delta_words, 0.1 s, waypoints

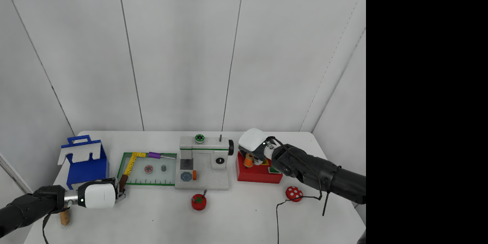R 250 692 546, -2 100 -3, -64 1 77, 30, tips -59 127 173, -54 180 166, -41 122 106, -58 127 97, -85 124 93. L -262 770 463, 14 64 76, 98 0 -18, 46, tips -5 119 188, -5 185 181, 5 124 115, 24 130 113, 45 130 116. Camera 828, -1 67 74, 100 1 0

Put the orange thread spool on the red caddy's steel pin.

R right 1 down 8 away 6 tipaway 0 close 30t500500500i500500500l500500500 L left 1 tipaway 0 close 2i500500500
